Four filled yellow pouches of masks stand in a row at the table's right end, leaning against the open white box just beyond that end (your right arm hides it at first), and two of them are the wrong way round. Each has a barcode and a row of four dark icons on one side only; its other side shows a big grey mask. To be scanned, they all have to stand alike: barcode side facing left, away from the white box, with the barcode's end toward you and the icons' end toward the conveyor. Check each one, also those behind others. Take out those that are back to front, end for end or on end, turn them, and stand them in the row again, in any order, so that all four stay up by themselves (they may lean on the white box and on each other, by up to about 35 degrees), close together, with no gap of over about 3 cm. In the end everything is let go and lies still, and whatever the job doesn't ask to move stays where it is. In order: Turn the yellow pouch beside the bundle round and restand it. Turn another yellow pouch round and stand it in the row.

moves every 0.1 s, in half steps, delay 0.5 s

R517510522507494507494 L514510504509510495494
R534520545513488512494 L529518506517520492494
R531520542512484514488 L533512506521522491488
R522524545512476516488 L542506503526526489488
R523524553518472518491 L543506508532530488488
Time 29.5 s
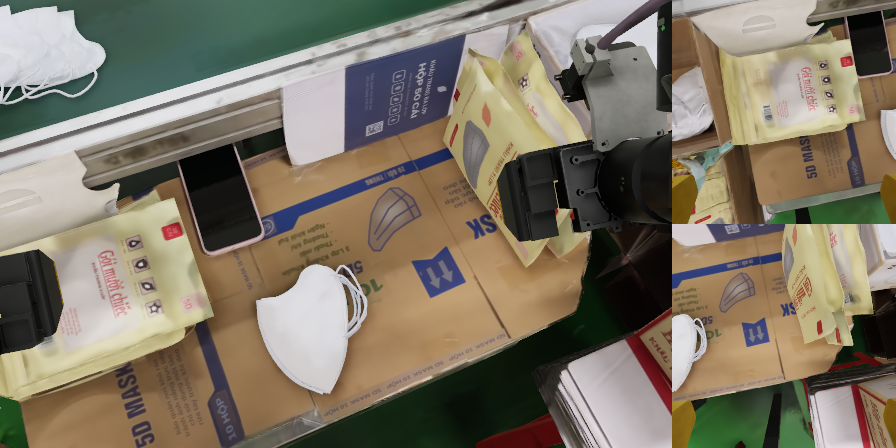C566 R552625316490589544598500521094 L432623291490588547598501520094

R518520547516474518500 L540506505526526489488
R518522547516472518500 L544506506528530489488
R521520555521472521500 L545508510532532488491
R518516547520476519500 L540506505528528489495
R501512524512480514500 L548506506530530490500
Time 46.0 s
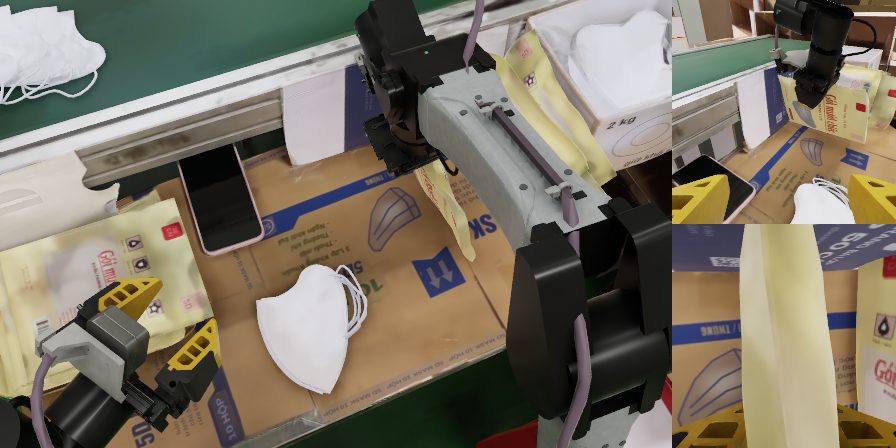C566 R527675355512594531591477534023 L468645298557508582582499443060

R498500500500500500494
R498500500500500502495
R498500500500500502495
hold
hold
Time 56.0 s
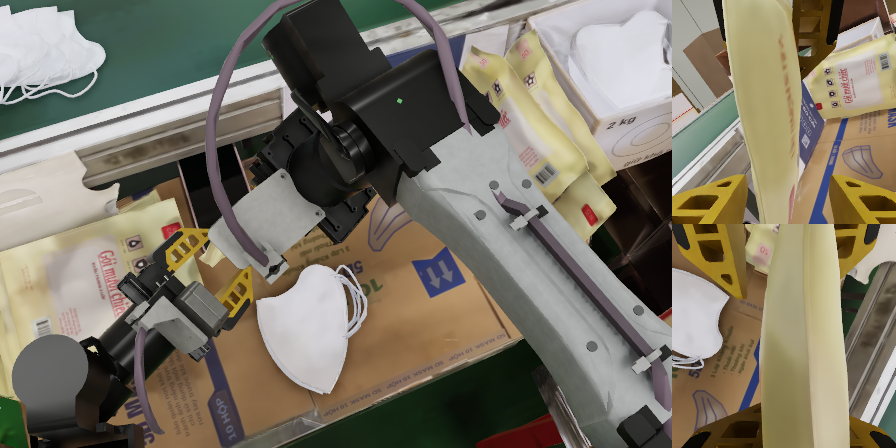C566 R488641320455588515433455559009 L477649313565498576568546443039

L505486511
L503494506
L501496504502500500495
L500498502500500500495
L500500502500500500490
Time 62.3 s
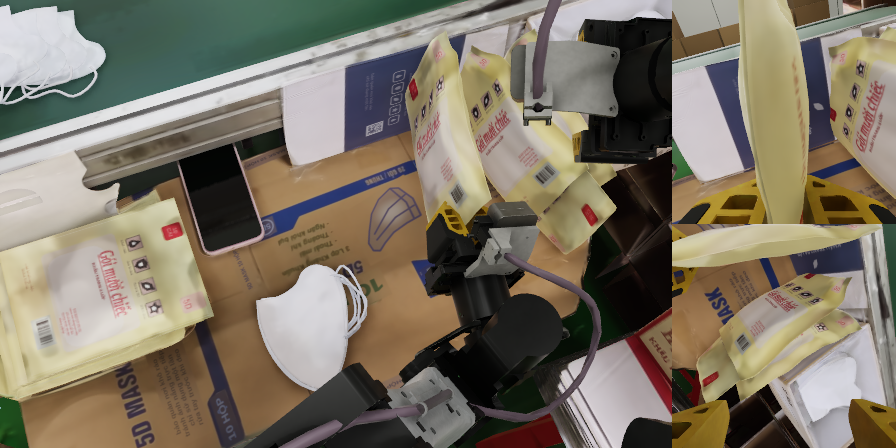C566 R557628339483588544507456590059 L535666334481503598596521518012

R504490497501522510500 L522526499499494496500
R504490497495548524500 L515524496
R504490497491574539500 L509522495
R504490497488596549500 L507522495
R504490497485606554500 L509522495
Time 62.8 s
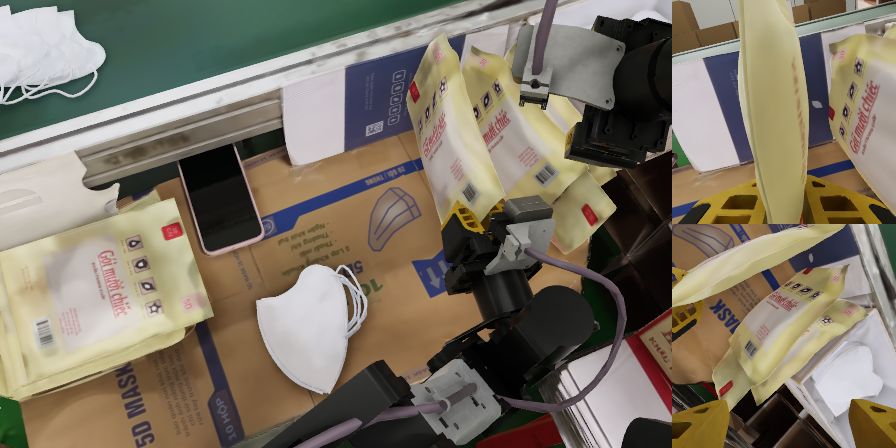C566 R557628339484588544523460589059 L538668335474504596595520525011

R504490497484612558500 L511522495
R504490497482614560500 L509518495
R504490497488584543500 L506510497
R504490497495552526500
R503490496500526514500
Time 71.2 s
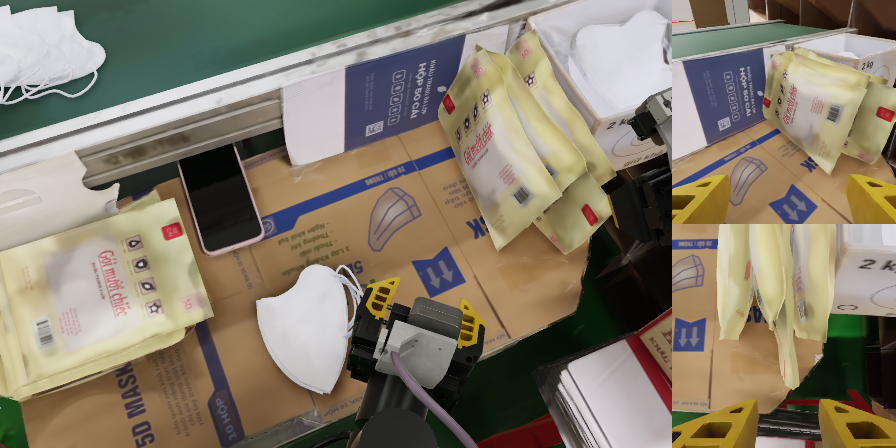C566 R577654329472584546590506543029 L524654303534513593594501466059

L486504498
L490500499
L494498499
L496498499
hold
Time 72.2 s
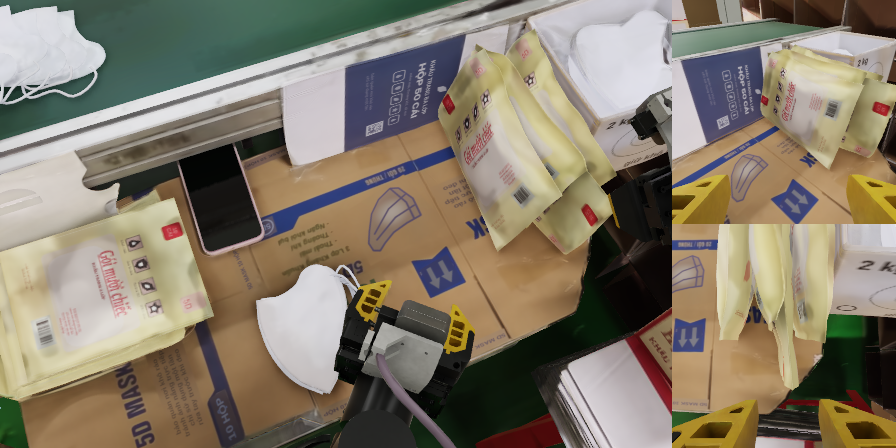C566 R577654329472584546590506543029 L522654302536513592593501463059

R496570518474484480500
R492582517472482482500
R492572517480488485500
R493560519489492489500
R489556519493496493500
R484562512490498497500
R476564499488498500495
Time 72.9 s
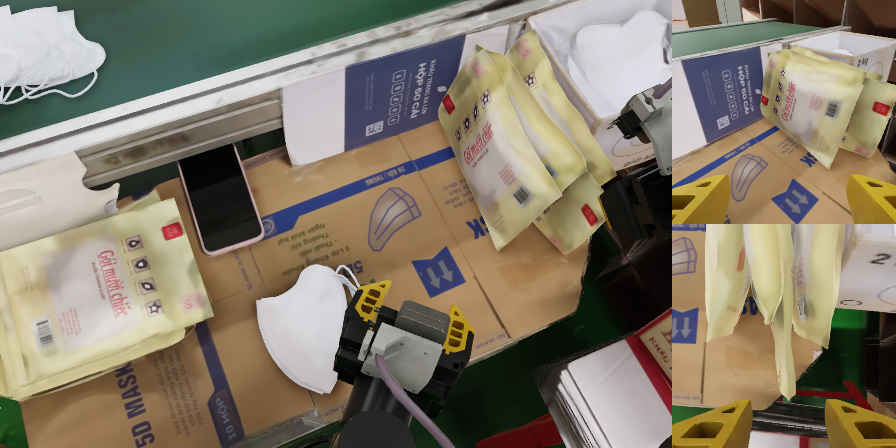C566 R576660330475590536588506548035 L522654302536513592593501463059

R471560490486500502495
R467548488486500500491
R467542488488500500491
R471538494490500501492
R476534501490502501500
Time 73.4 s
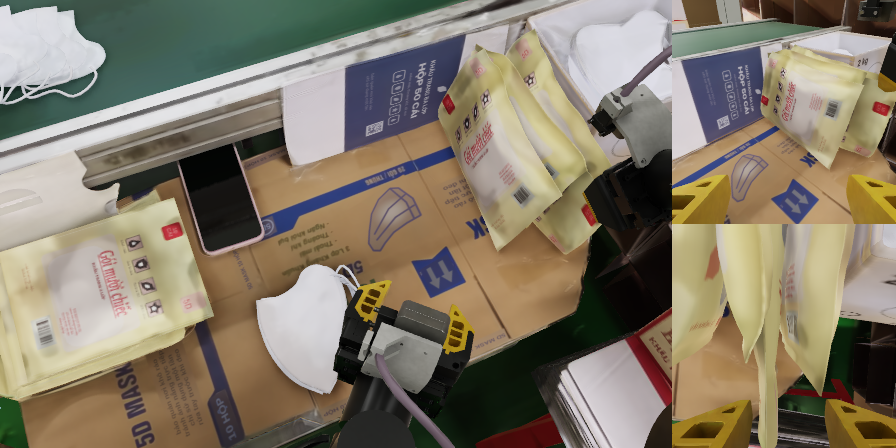C566 R576666336478591536586500551034 L522654302536513592593501463059

R479530505490502501500
R481532508490500501500
R485530508492500499500
R487524510494500499500
R489520509
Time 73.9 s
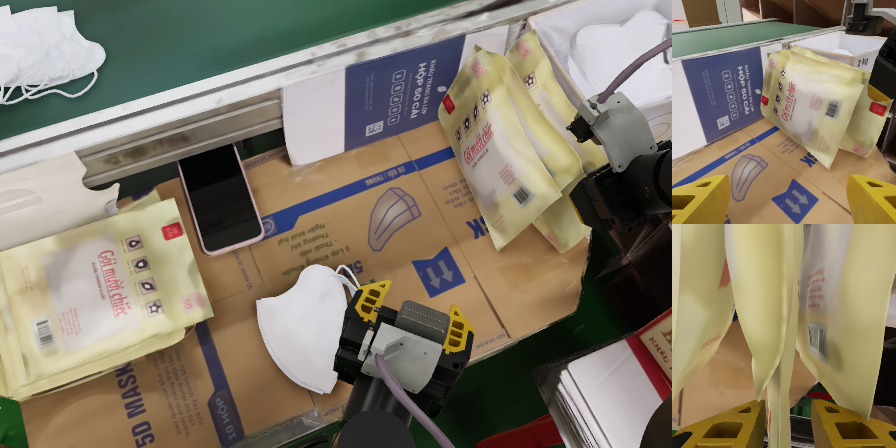C566 R572668336478591535586502551021 L522654302536513592593501463059

R491520507
R491520507
R493520507
R493518507
R496516503494500497495
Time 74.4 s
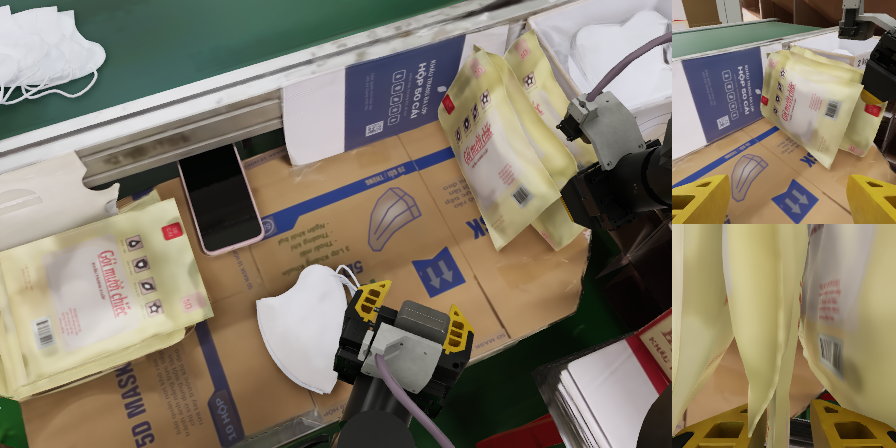C566 R570670337477592533586503551021 L522654302536513592593501463059

R498508502496500497495
R500502502498500498491
R502502500500500500492
R500502498500500500494
R500502498500500500495
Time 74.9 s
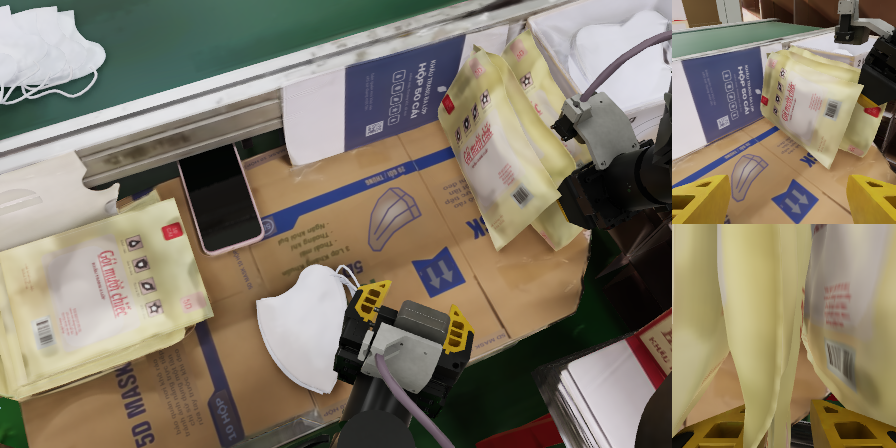C566 R569672337477592531586504551018 L522654302536513592593501463059

hold
hold
hold
hold
R500494498
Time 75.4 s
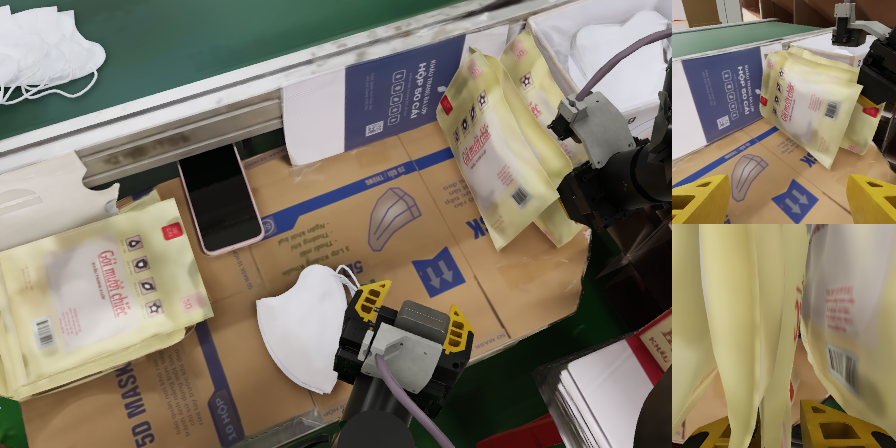C566 R569672338478593531586504551009 L522654302536513592593501463059

R498486498
R500480498
R500472500
R502474502
R501480504
R500484502
R500486502
R500486502
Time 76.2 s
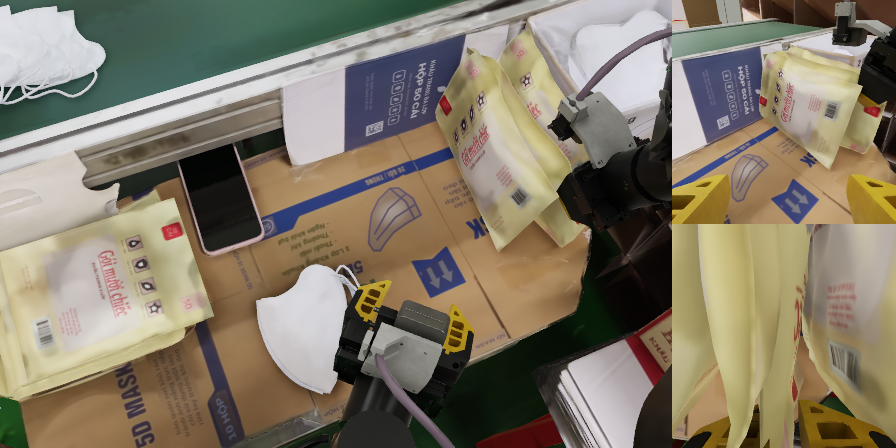C566 R569671337478593529586505551009 L522654302536513592593501463059

R500486502
R500486502
R500490502
R500492502
R500492500
R500494500
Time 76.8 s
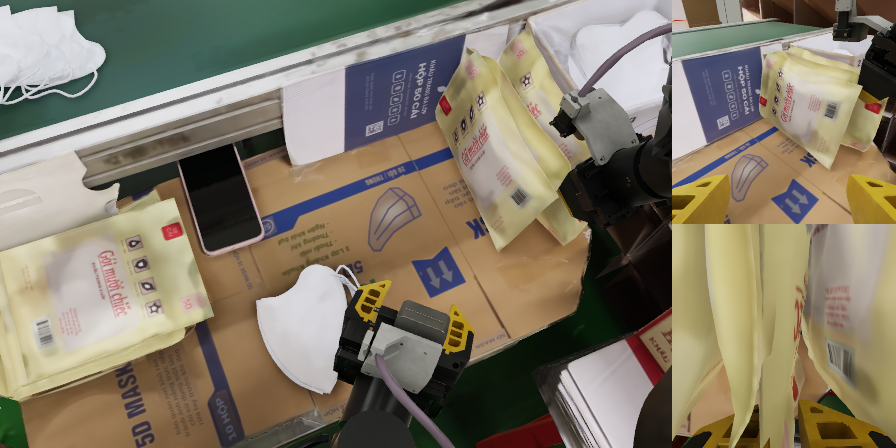C566 R569670337478593530586504551008 L522654302536513592593501463059

R500494500
R500496500
R500496500
R500496500
R500496500
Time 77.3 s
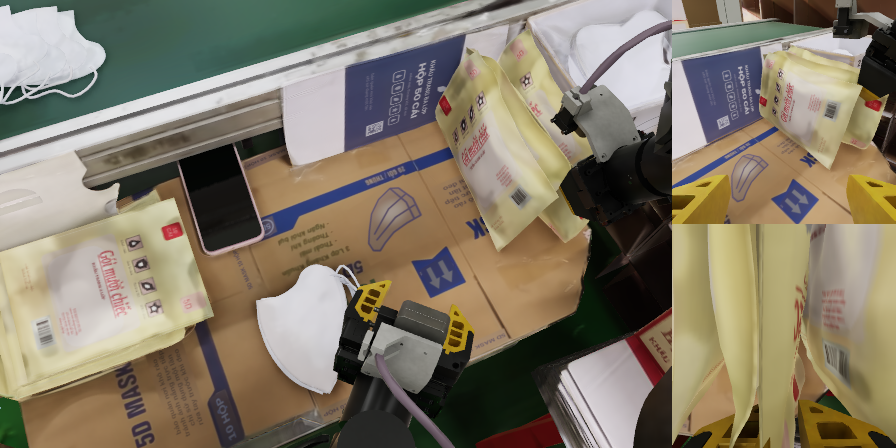C566 R569669337478593530586504551008 L522654302536513592593501463059

R500496500
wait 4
R509504491497502506500
R519508480492502511500
R526512473490502515500
R534516474490502517500
R529520478490500517500
R525528481487500519500
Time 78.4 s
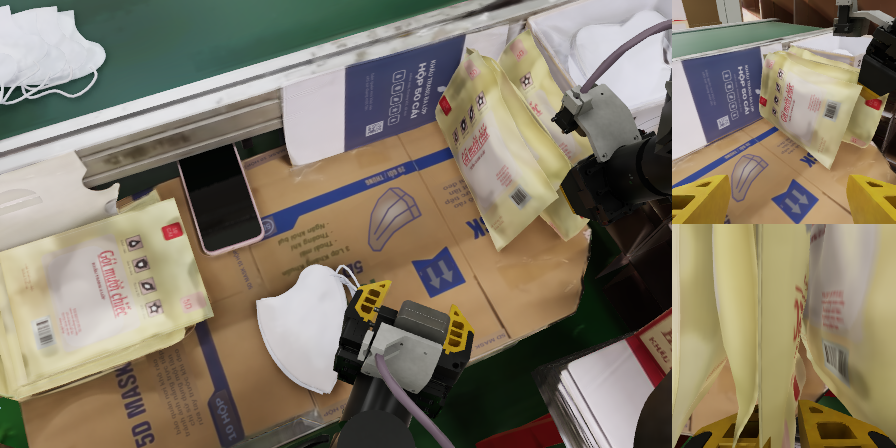C566 R569669337477593530586504551008 L522654302536513592593501463059

R516530488490498515500
R513528494493498509500
R506522497495498505520
R504522499496500503520
R504522499494500503511
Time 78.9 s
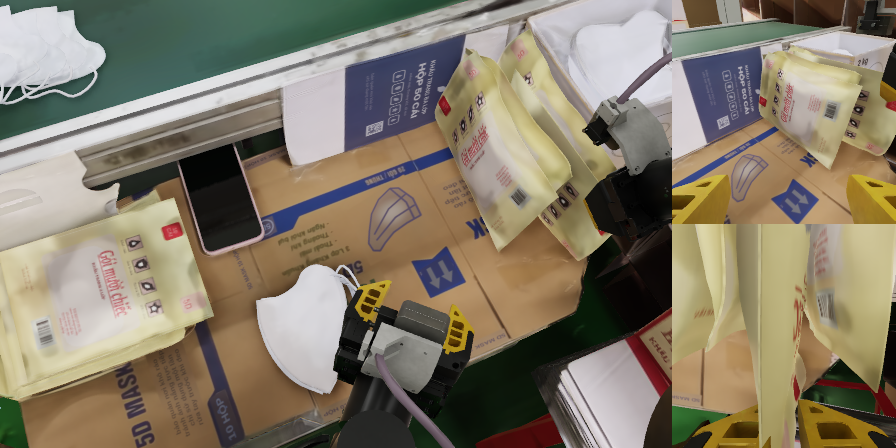C566 R574668331469592526587516547008 L522654302536513592593501463059

R504522497494500503500
R504522499494500503500
R504520499494500503500
R497516506
R492508513
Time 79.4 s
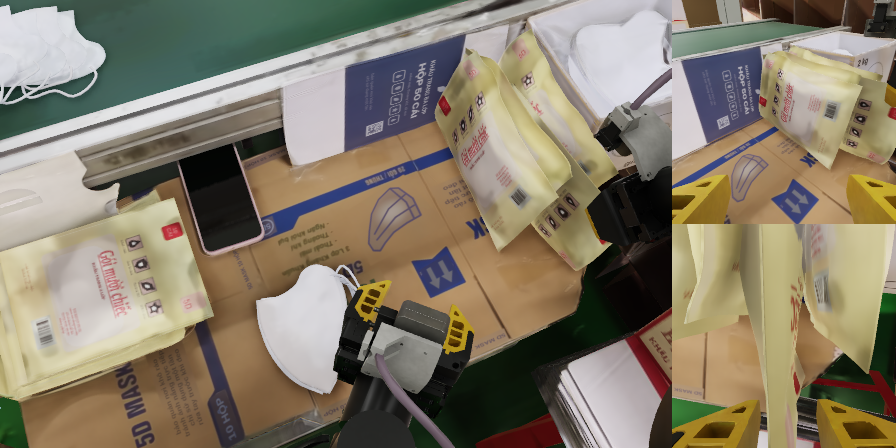C566 R576669331467591525586518548027 L522654302536513592593501463059

R490504517
R492502515
R490502517
R486502518
R481504522
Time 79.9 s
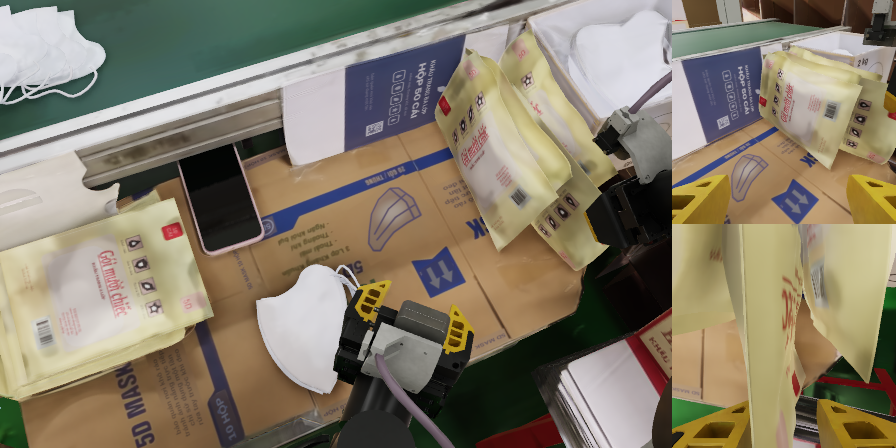C566 R576672331465591523586521547027 L522654302536513592593501463059

R484504518
R486502514
R488502513
R489502511
R489502509
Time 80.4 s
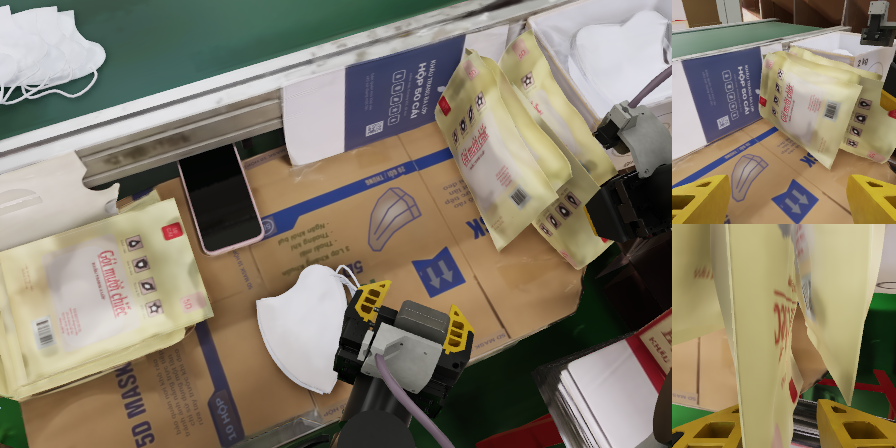C566 R576672333466591523586520547027 L522654302536513592593501463059

R489502507
R489500507
R491500505
R496502503500500500495
R500502502500500500495
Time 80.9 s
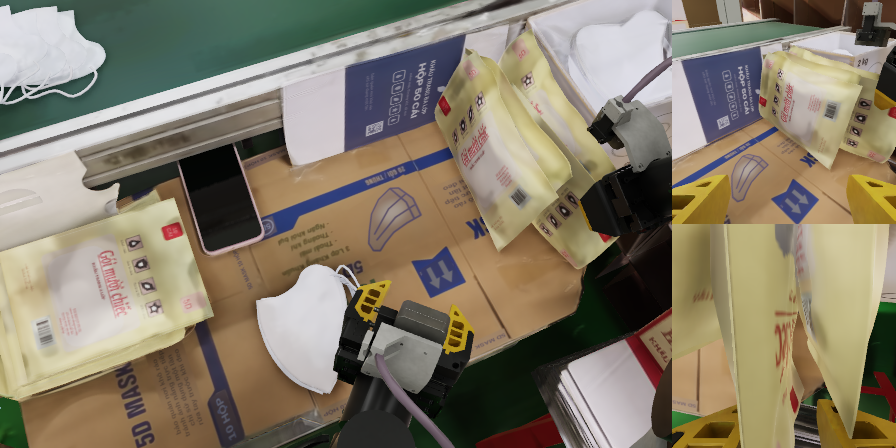C566 R575673334465591523586521547027 L522654302536513592593501463059

R500502500500500500490
R500500498500500500490
R500500498500500498491
R500500500500500498492
R500500498500500500493
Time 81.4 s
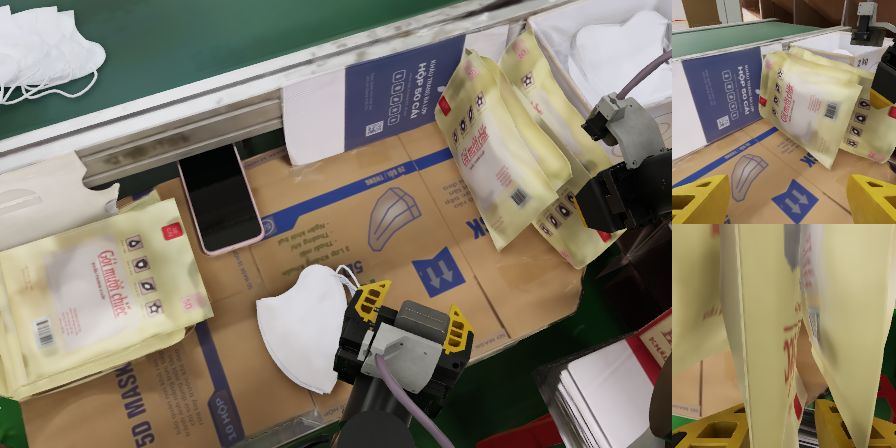C566 R574673335465591523586521547023 L522654302536513592593501463059

R500500498500500500495
hold
hold
hold
R500500498500500500505
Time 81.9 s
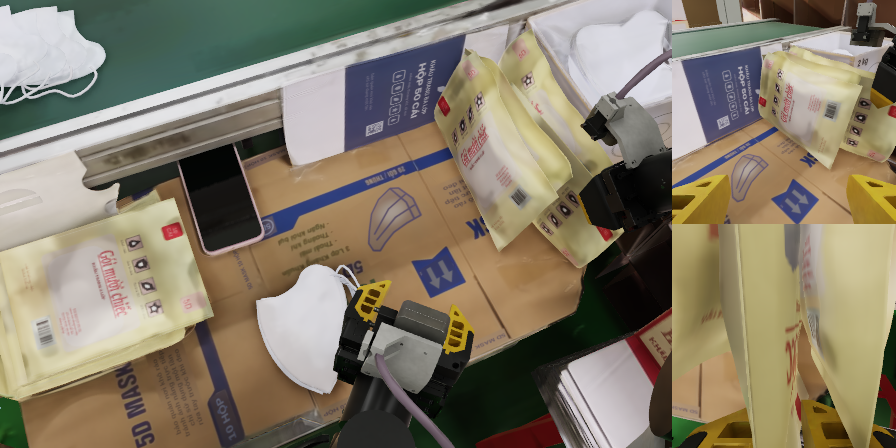C566 R574673335465591523586521547010 L522654302536513592593501463059

hold
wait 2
R500474498502500498500
R500448500
R501418504508500497500
R504398513519500494500
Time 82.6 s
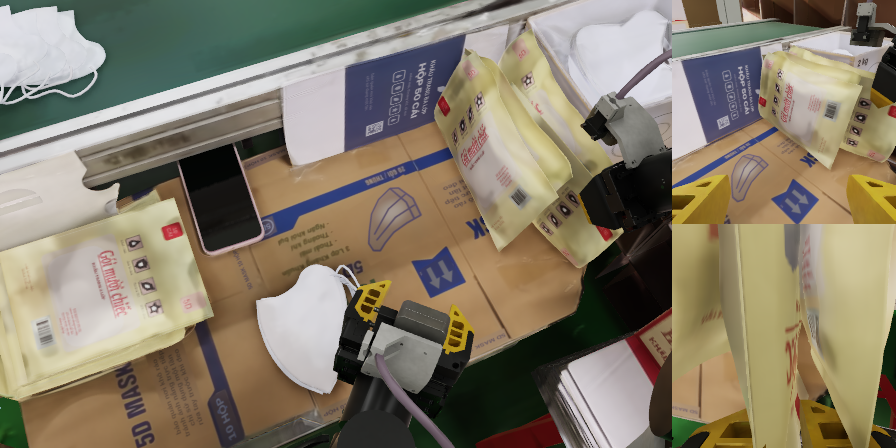C566 R574673335465591523586521547010 L522654302536513592593501463059

R502402512521500495500
R501396510523500497500
R499394508522500499500
R497394508522500501500
R495376509526500501500 L468478512493514495500
R493358509528500504500 L436456524483526488500
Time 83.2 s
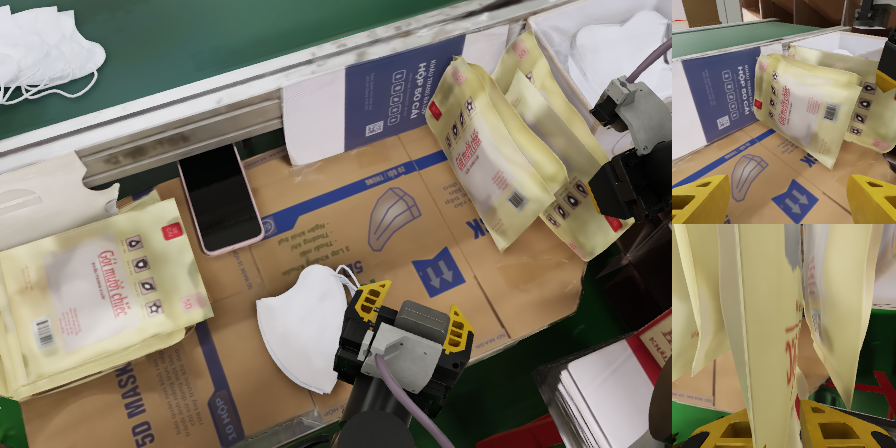C566 R574662335466591525586519547010 L522654302536513592593501463059

R485356510531498508500 L422430528481540479500
R476364511533496510500 L441422520478552471500
R457408506526492516500 L468424514478558471500
R443442505522486517500 L485416508482560471500
R439466500518486518500 L494420501485556474500
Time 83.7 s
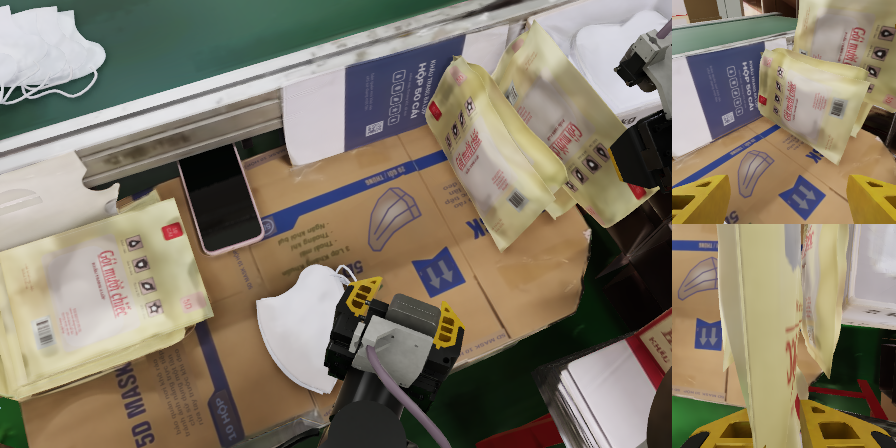C566 R573643337467589533586514549010 L514653306535518592593500464059

R422476498519480521500 L488422502487554476500
R409486490519476525500 L479426505485552478500
R407492488517476524500 L475434509484548482500
R405494488517476526500 L475430507488548484500
R405494488517476526500 L471426508490548485500
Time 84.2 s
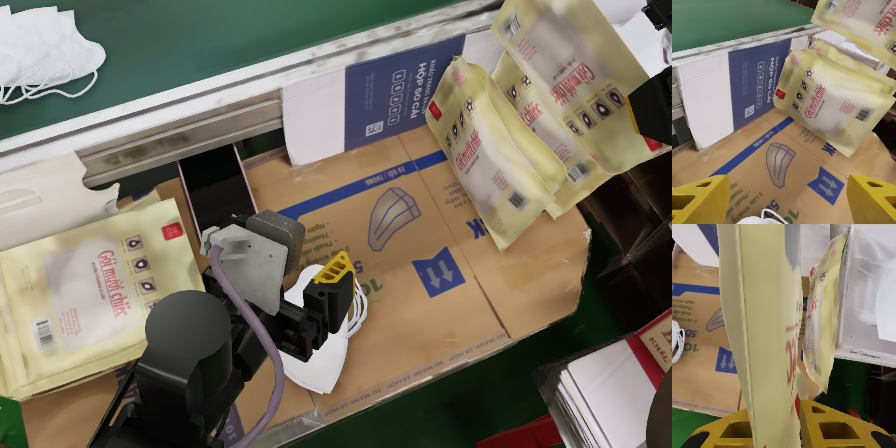C566 R568627339461580545583510555010 L495643313554528580584479450059

R407494484515478526500 L466424512496544487500
R407494484515478526500 L462422515498544488500
R405496484517478526500 L457422519500544488500
R410496482515478526500 L454422524508542489500
R408498478512478528500 L473438523497520479500
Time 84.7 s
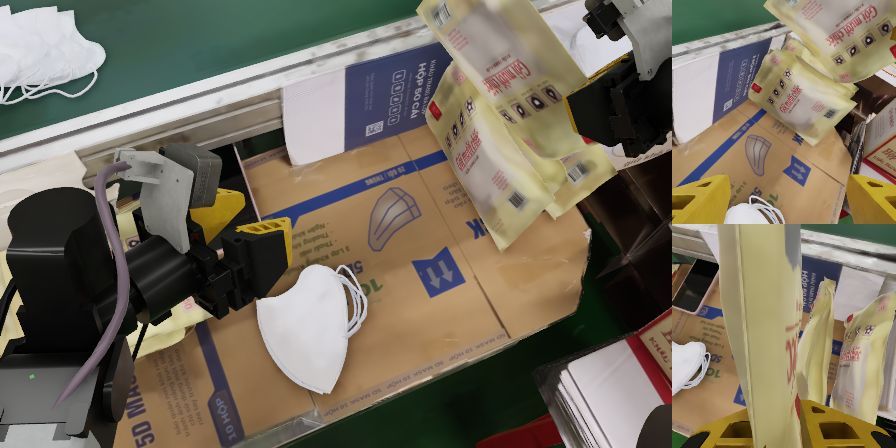C566 R552629340446569547572510568010 L484634316572534561570458442059

R410498478512478528500 L491456521485502474500
R416498477509480525500 L505468507462488467500
R443496476503486521500 L505474505461488471500
R453494478502488518500 L505482507458488470500
R458494480504490517500 L503482506459488472500
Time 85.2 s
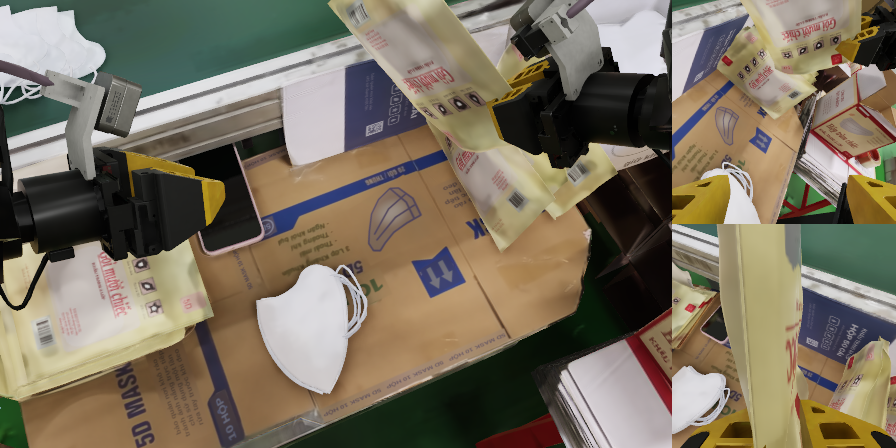C566 R535631341431555547560507579010 L473625320584536539554438443059

R456494480504488515500 L503484506459488472500
R462496479502490512500 L503484506463490475500
R468494482503492510500 L503486506469490476500
R472494482501492510500 L503486506475492479500
R474494482501492510500 L503488506476494481500
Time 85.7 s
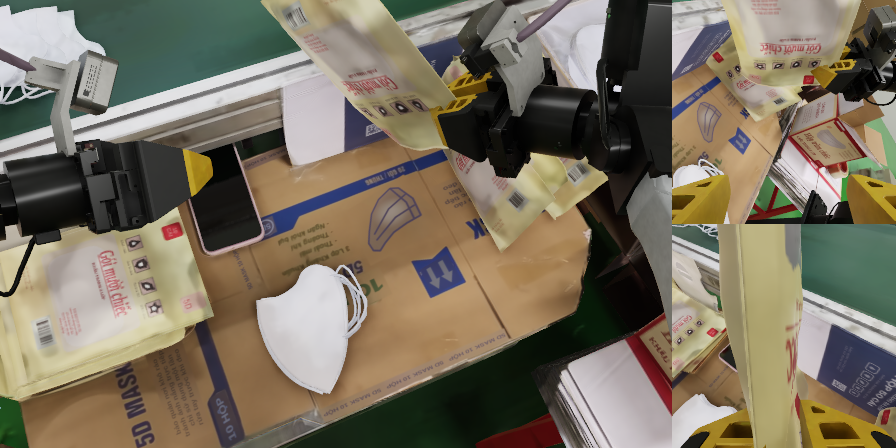C566 R523632341422544545552506585010 L473623320586534539549422462059

R476494483501492510500 L504490503476494481500
R476496483501492508500 L504490503476494481500
R480494483501494508500 L504490503480496483500
R486494484536480489500 L504490503450484469500
R490494483571468469500 L504490503417474455500
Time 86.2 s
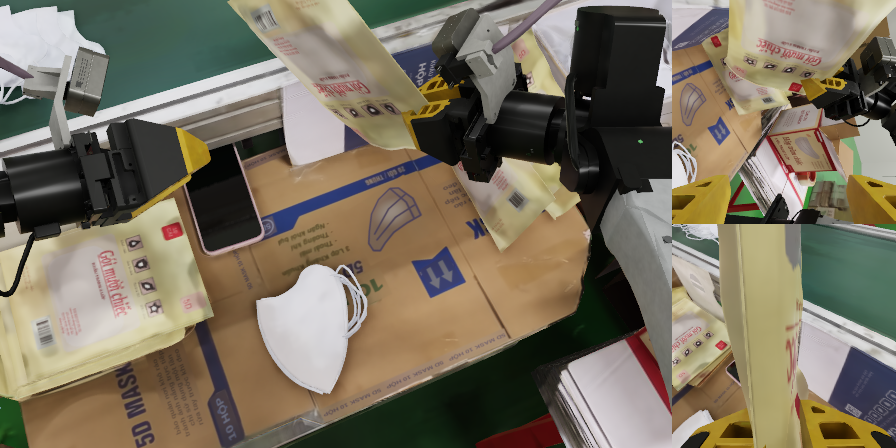C566 R518632341418539543548505588010 L473622320586534539543412481059

R492492483601456455500 L504490503389464441500
R492492483618448447500 L503490504377458436500
R494490485625446442500 L503488506408468450500
R494492485629444440500 L503490504442482466500
R494492485594458458500 L503490504471492478500
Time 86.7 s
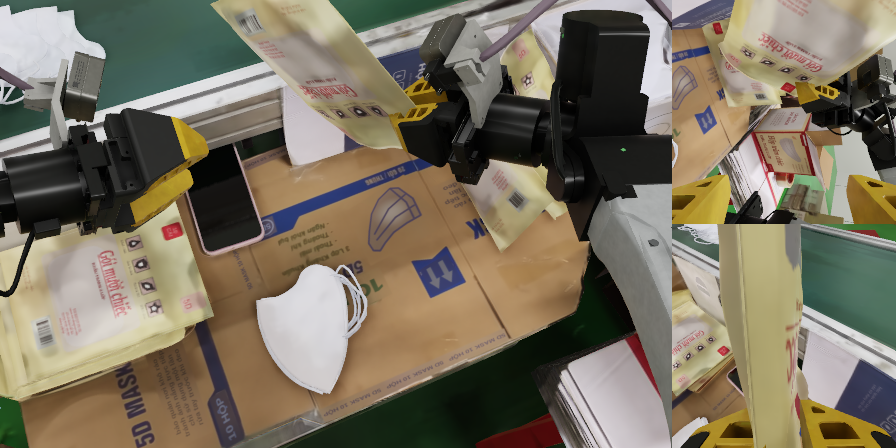C566 R515633340417536542542493590010 L473622320586533539534406505059

R494492485558474475500 L503490504486498486500
R494492485530484490500 L503490504491500489500
R494492485515490496500 L503490504495500491500
R494492485508492499500 L501492504497500494500
R494492487506494501500 L501492504
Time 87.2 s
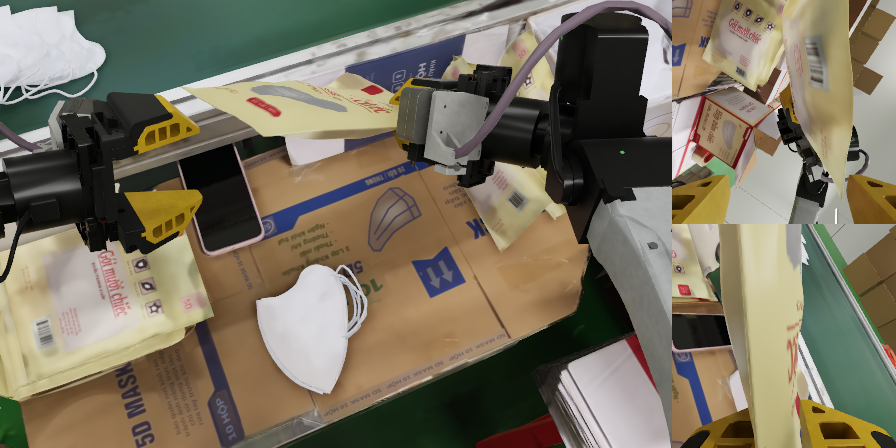C566 R515633340417536542502427568010 L474622320586533539507417555059

R496494487 L499494504
R497498492
R499500496
hold
hold
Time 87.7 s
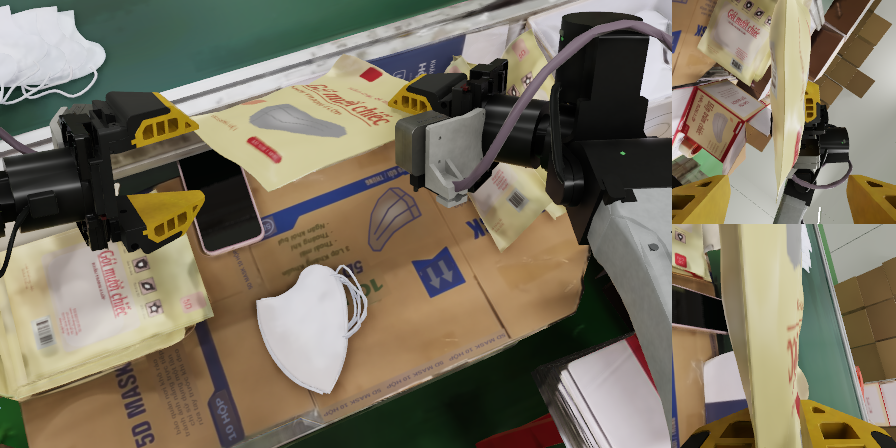C566 R515632339416535541495419558010 L474621320587531538503419559059

hold
hold
L517514508507500491495
L532524516514500484495
L534528498497502479490
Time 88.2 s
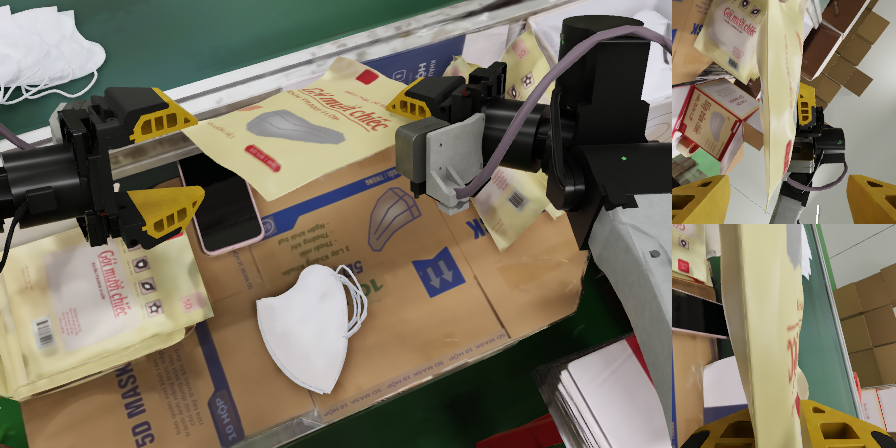C566 R515632338415535540494418558010 L474621320587531538503419558059

L546520484478502481490
L548510490483502488490
L549508492489502492494
L543512492486500496500
L531514492488498498500
L525514493492498501500
L523512495494496501500
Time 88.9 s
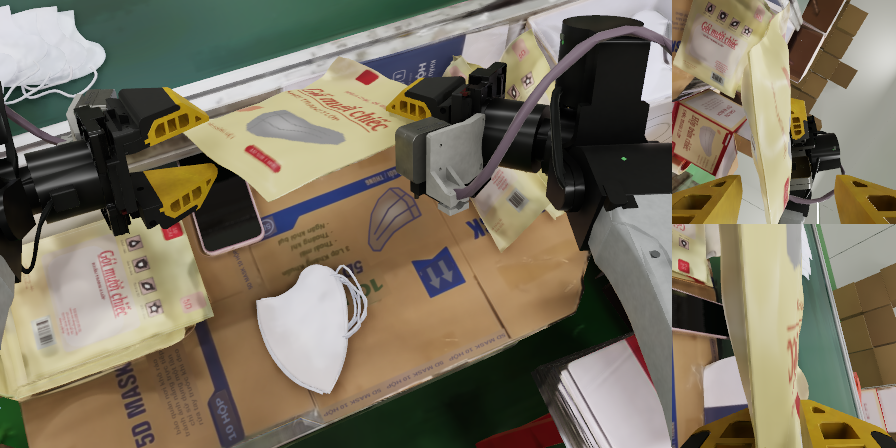C566 R515632338415535540494418558010 L477624326588521542498413548043

L525512495
L527514495494498501500
L523512495494498501500
L519512494
L515514494
